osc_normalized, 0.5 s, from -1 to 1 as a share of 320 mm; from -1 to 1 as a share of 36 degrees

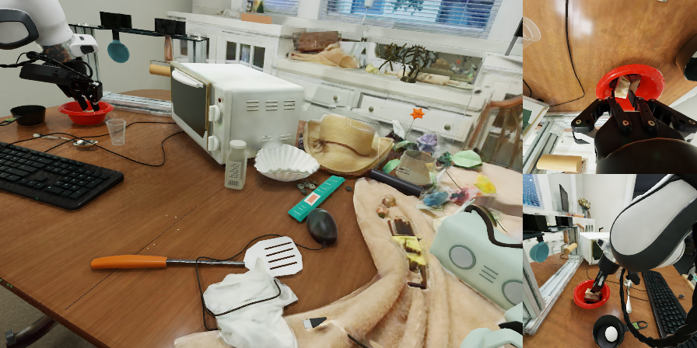R 615 232 51, 37 9 -92, -26 96 -1, 37. Camera 21 -638 352, 81 37 -45, 47 -88 11

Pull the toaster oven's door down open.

[-0.032, -0.260, 0.217, -0.685, -0.296, 0.240, 0.15]
